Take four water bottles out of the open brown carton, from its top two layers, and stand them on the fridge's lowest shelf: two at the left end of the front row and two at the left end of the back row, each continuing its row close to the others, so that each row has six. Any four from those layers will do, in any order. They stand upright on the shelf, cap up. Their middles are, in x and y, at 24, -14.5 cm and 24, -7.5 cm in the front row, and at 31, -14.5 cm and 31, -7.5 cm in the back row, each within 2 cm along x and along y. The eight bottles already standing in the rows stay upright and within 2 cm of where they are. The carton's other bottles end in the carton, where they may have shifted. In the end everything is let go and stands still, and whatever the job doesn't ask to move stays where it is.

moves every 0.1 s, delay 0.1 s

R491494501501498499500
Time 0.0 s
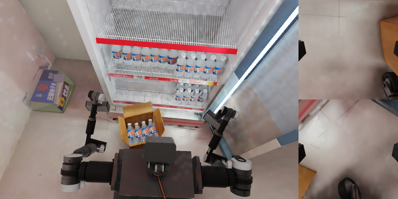C562 R620827364501600500569499428082e604814304 L413823391501600501600499497082e403807325

R481487504502496499500
R468482504502493499500
R457476506503490499500
R447474508505488498500
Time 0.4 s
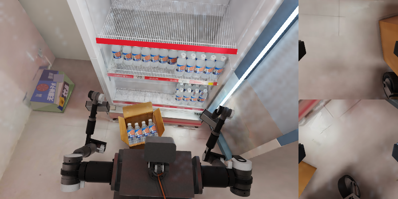C562 R611821365503600501574499433082e601813306 L413823391501600501600499497082e403808325

R440473508505486497500
R436475508505485498500
R436478509506485498500
R435482507506485498500
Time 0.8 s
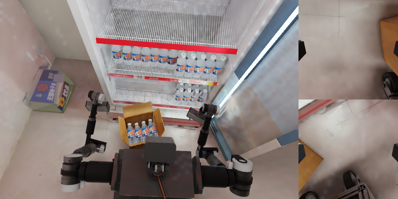C562 R583810369507599510587499451082e588809312 L413823391501600501600499497082e403808325

R433485507506485498500
R433487506506485499500e478489508
R433489506506485499500e482489509
R434492507506485498500
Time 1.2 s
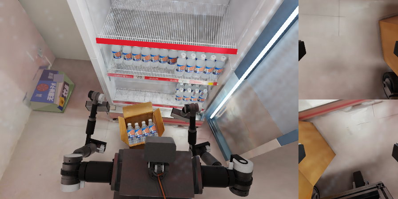C562 R555806373507598520595500470082e577804314 L413823391501600501600499497082e403808325

R433493506506485499500
R432495505506485500500e482487508
R432497505506485500500e487486512
R435500506506485499500
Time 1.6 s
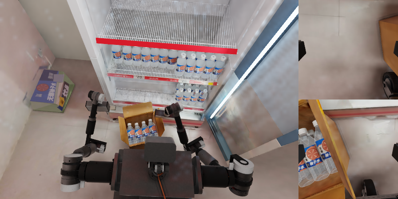C562 R530805376503596528599500489082e570800316 L413823391501600501600499497082e403808325

R434504505506485500500
R436513504505486500500e490490506
R439521503505486500500e496492510
R455528504505489500500
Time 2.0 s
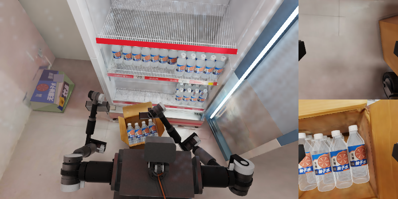C562 R499811380495593537599500513082e564796317 L413823391501600501600499497082e403808325

R467535502503492500500
R480530500501495500500e507502504
R489523499e511501510
R496510502
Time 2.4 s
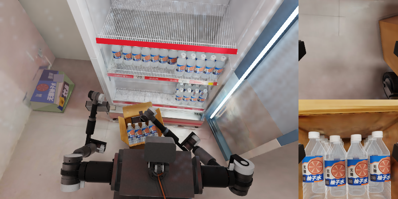C562 R489823380492592539598500520082e565797317 L413823391501600501600499497082e403808325

hold
R498498500
R498498500
R498498500
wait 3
R502510502499499500463
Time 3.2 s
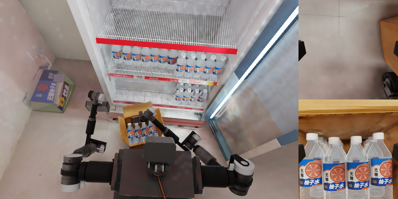C562 R489824381492592539598500521082e566797318 L413823391501600501600499497082e403808325

R504521505498499500463
R508535508497499499490
R509546508496498499500e519506506
R509549506496499498500e519506506
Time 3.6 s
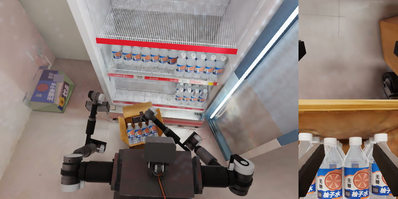C562 R490835383491593536597501523045e569799318 L413823391501600501600499497082e403808325

R509549506498499498500
R505538502
R503528499
R501513500
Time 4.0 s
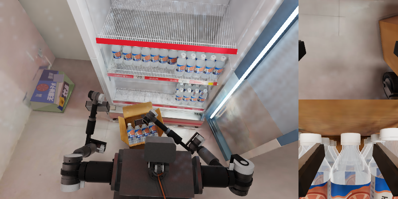C562 R493853385491594534597500524045e575802318 L413823391501600501600499497082e403808325

R501503500e502498505
Re502498505
hold
hold
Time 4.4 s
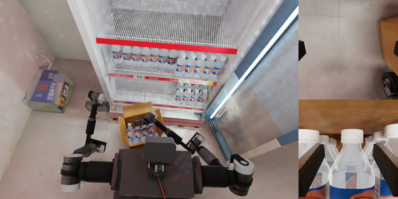C562 R492856385491594533597500525045e576802318 L413823391501600501600499497082e403808325

hold
R501508504
R501517508
R501522506
R501525504
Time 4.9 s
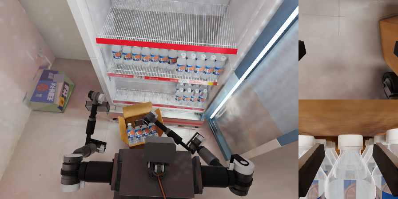C562 R493860387491594533597500524045e576802318 L413823391501600501600499497082e403808325

R501519502e502499504
R501513500e503498505
R501510501500500499492
R501510500500500500492
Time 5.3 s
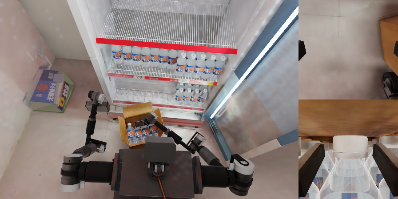C562 R493868388491594533597500525042e576802318 L413823391501600501600499497082e403808325

R500505500500500500483
R501502500499500500484
R499500500500500500494
hold
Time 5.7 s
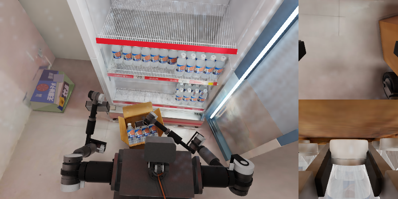C562 R493869389491594533597500525025e576802318 L413823391501600501600499497082e403808325

hold
hold
R501500500500500500507
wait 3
R500490499499500500500
R500481499498500500500
R499467500494500499500
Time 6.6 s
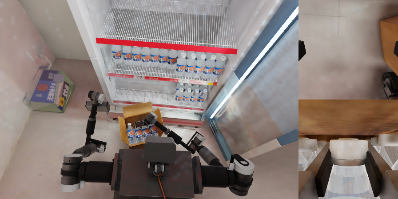C562 R493868387492594532597500524025e576801319 L413823391501600501600499497082e403808325

R499454500489500498500
R499449500487499498500
R498449499486499499500
R498460501496499502500
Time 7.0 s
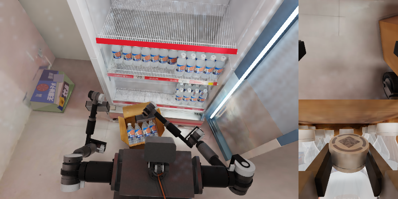C562 R495850386495599514597502523025e573794327 L413823391501600501600499497082e403808325

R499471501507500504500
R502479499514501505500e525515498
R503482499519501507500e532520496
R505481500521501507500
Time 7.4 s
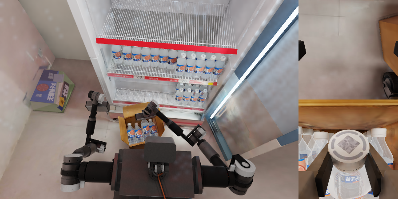C562 R494836386489596527597504525025e576794328 L413823391501600501600499497082e403808325

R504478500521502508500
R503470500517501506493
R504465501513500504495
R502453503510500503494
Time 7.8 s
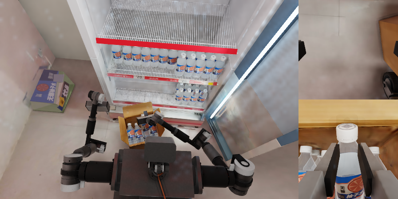C562 R495824386481583553597506524016e586801325 L413823391501600501600499497082e403808325

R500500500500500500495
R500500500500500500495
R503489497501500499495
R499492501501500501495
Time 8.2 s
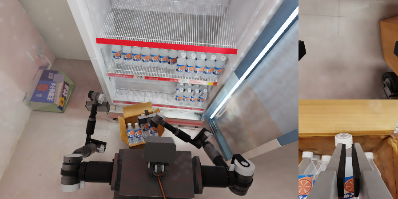C562 R496818387481580557597506524004e587800327 L413823391501600501600499497082e403808325

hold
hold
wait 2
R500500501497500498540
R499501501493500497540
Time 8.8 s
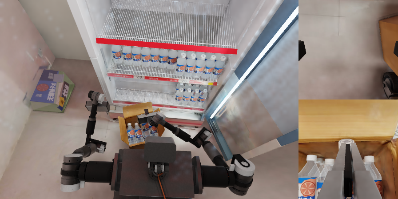C562 R496817387481580557597506524011e586799328 L413823391501600501600499497082e403808325

R497500502489499495535
R497500502487499493516
R496498503487500494500
R497499503486500494500
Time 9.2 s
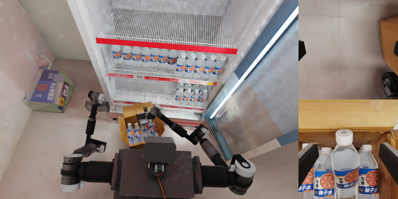C562 R496818387488590541597502524056e579793331 L413823391501600501600499497082e403808325

R497499502489500495500
R497498502493500496500
R498499501497499498500
hold
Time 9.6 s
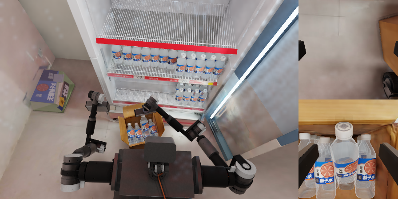C562 R495818388494596528597500523056e572786335 L413823391501600501600499497082e403808325

hold
hold
R498508501499500500492
R497517502499501500492
R496527504
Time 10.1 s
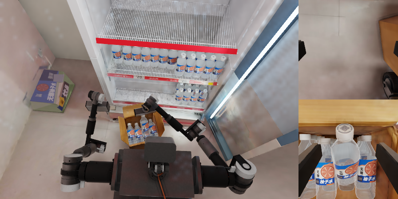C562 R494819389493596527597500523049e572786335 L413823391501600501600499497082e403808325

R494534505500501500500
R496536506
R497536506
R498528505
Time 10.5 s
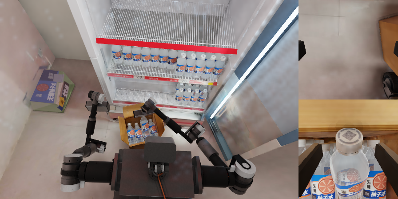C562 R492834392493596527597500522049e572789332 L413823391501600501600499497082e403808325

R499520504499501499500
R499510502500501500460
R500502500500500500460
R500500500500500500475
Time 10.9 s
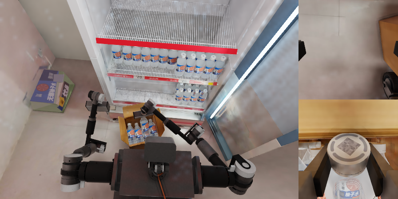C562 R492841393494596527598500522025e571790331 L413823391501600501600499497082e403808325

R499499500500500500478
R500500500500500500478
R500500500500500500478
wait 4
R501491497503500501490
R502482494505500502490
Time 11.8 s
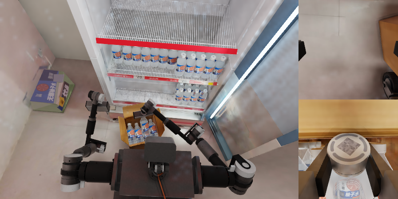C562 R492840393494596528598500522025e572790330 L413823391501600501600499497082e403808325

R503470491510500503490
R503460490516500504490
R502453492519500505490
R502448495521500506490
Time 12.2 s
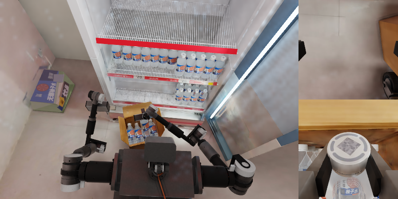C562 R493826389490589545598500522024e577794329 L413823391501600501600499497082e403808325

R501447498520499505490
R500447500518499504490
R500446503515500504490
R501446504512500504490
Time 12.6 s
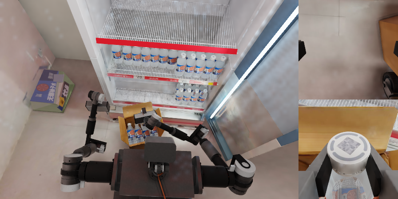C562 R493803388485572568598499522025e581794331 L413823391501600501600499497082e403808325

R503446507511500504490e495491507
R506446510511500503490e495491506
R509451511510500503490
R511454513511500503490
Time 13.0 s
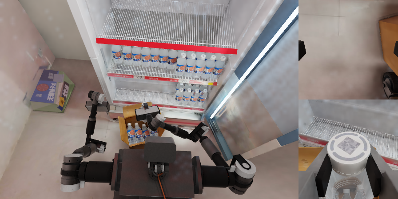C562 R495781391483559579598500521025e580790335 L413823391501600501600499497082e403808325

R511466512509500502490
R509476510506500501490e503502499
R505488506503500501490e499505495
R501498501
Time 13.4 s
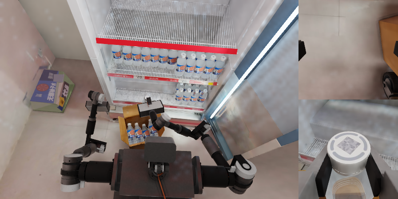C562 R500767396481549585598500522025e582787338 L413823391501600501600499497082e403808325

hold
hold
hold
R509498505501503500490
R518497510502506500490
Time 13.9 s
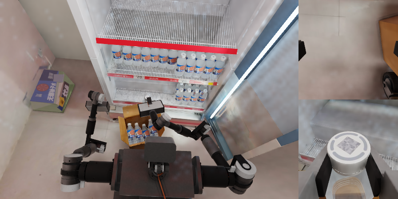C562 R500767396482548586598500521025e582788338 L413823391501600501600499497082e403808325

R529495517503511500490
R540494523504514501490e506505498
R545496527504515501490e509509495
R548502528503517500490
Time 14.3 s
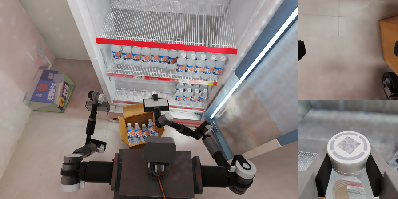C562 R514764404497544590600500503025e585789338 L413823391501600501600499497082e403808325

R548506529503516499490
R547510530503515499490
R542521529502513500490e515513492
R535530528501511500490e513517487
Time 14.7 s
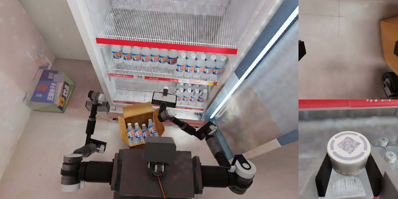C562 R537768418521538590597501478025e592792337 L413823391501600501600499497082e403808325

R523542527498507500490
R512548527497504500490
R508546532497502500490
R505542537496500501490
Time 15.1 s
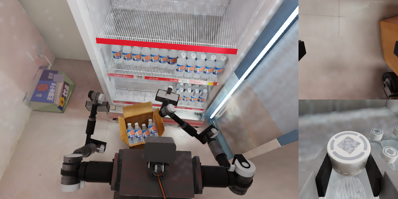C562 R544788430527541587596500471025e597796333 L413823391501600501600499497082e403808325

R508533542497501501490
R511526546
R512518539499500500490e499496504
R513515531e498498501
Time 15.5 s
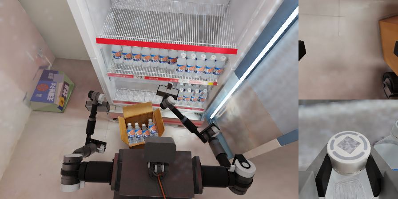C562 R548800447526544586596500471025e598795335 L413823391501600501600499497082e403808325

R508512518
R505509508
R503508505
R502508502
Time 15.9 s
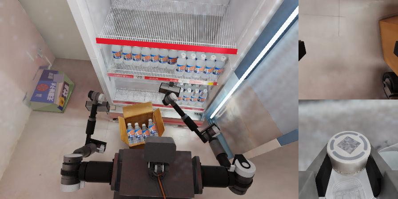C562 R552805454527545585595500470025e598795335 L413823391501600501600499497082e403808325

R501504501
hold
hold
hold
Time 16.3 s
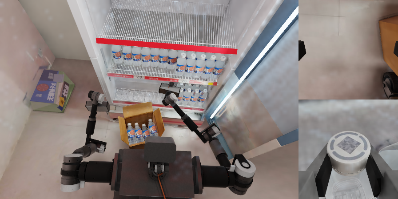C562 R552806454526545585596500471025e598795334 L413823391501600501600499497082e403808325

R500500500500500500523
R500500500500500500523
R500500500500500500512
hold
hold
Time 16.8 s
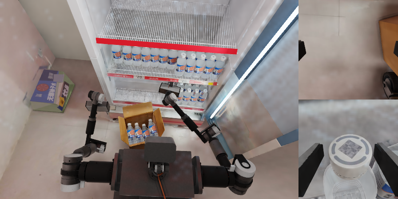C562 R552806454526544586596500471047e598795334 L413823391501600501600499497082e403808325

hold
R496496491
R492492482499499501500
R481490471495496502500
R473490462493494503500
R464490457491492505500
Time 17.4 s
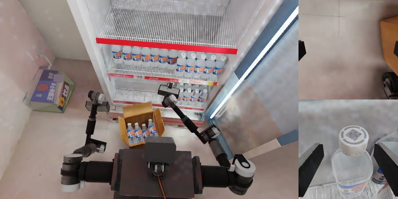C562 R545801443521550584597501475047e596796333 L413823391501600501600499497082e403808325

R459492454488491505500
R456493455487490505500
R455495456487489506500
R456497456486488505500
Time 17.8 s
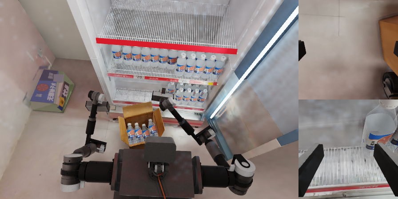C562 R528799426507565576599505487047e589796331 L413823391501600501600499497082e403808325

R456499455486488504500
R455502456486488503500
R455505456485488502500e478489501
R456511457486488502500e482491501
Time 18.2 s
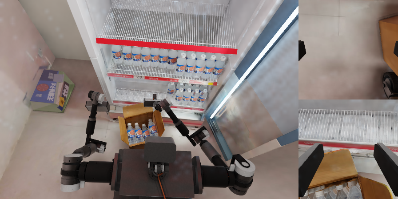C562 R508800407489580559599511504047e578794329 L413823391501600501600499497082e403808325

R458516459487489501500
R464529462488490500500
R467539466489490501500
R476550474491493500500e503509492
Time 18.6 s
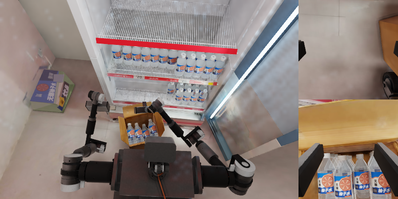C562 R490809390479589540597515518047e571793326 L413823391501600501600499497082e403808325

R484557482494495499500e511511494
R492561490497497499500
R496563492497498499500
R498558494
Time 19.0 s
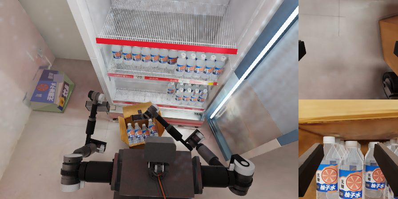C562 R482833384476592531596517523047e573798321 L413823391501600501600499497082e403808325

R500551497
R501537498e510506498
R502526498e510503503
R502513501
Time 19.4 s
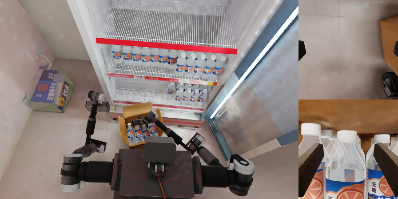C562 R482854382476593529595517524046e575803317 L413823391501600501600499497082e403808325

R501503500
hold
hold
R496509502
R492518505500500502500
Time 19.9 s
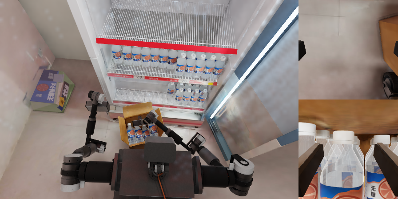C562 R482856383476593529596517524046e576803317 L413823391501600501600499497082e403808325

R491523503
R492526501499500501500
R494520499e500499502
R497513499e502499504
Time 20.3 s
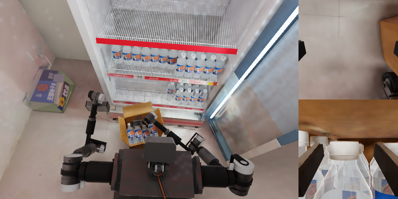C562 R478867384474592529595520523046e575803317 L413823391501600501600499497082e403808325

R499511501500500501491
R498510500500500501491
R500506499500500500488
R500502499500500500490
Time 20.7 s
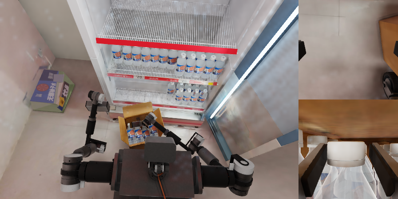C562 R478869385473592529595521523031e575802317 L413823391501600501600499497082e403808325

hold
hold
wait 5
R502490500499500499495
R504481501498499499507
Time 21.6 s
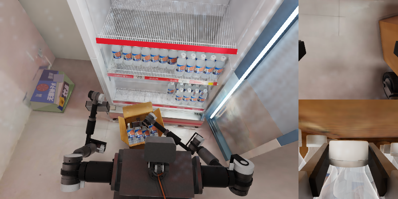C562 R478869384474592529595520523030e575802318 L413823391501600501600499497082e403808325

R506467502495498497500
R509453503491498494500
R507448503489498493500
R506449502488498493500
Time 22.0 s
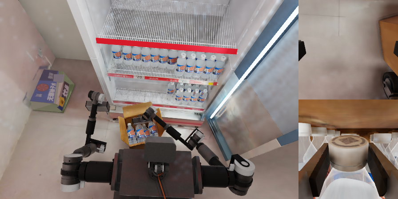C562 R483852383482597514596515523030e572795325 L413823391501600501600499497082e403808325

R502459502498499497500
R500470502507501500500
R501479499514502502500e517510500
R501481500520502504500e524517497
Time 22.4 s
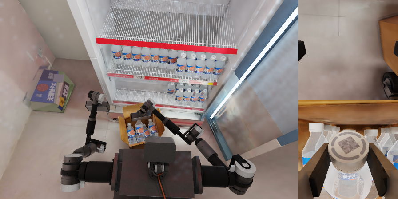C562 R483838384484597518596512524030e571790330 L413823391501600501600499497082e403808325

R504479500522502504500
R504477500523502505500
R505470501518501503500
R506463502514501501500
